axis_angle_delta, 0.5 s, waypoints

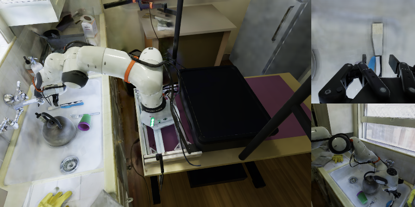R 658 -369 67, 28 -6 -96, 12 -99 9, 52. Camera 81 607 1058, -11 -64 -76, -99 17 0

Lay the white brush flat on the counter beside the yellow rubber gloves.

position: 1.8 -1.4 -5.9; rotation: -0.92 0.37 -0.10 1.7; gripper: 5.2
